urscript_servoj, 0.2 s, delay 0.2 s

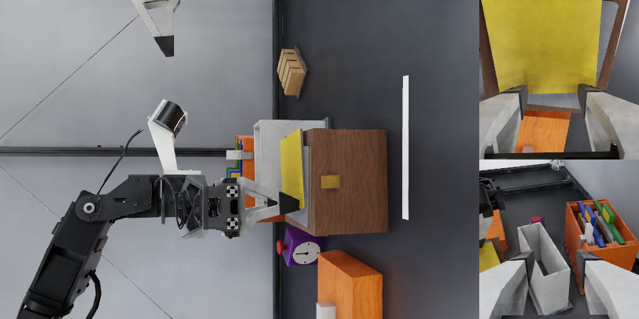R joints -39 -26 62 -40 -30 30, 169 -145 241, 32 93 -18, 95 -32 4, 32. L joints 10 14 10 0 66 4, 76 66 108, 0 1 -100, -99 -12 0, 39. Camera -297 11 227, 98 1 -17, -17 0 -98
servoj([-0.6847, -0.4541, 1.0740, -0.6947, -0.5314, 0.5150]) # right
rq_move(122) # right
servoj([0.1800, 0.2393, 0.1829, 0.0033, 1.1541, 0.0653]) # left
rq_move(93) # left

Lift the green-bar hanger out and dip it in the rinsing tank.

rq_move(119) # right
servoj([0.1769, 0.2920, 0.1112, 0.0045, 1.1747, 0.0630]) # left
rq_move(95) # left
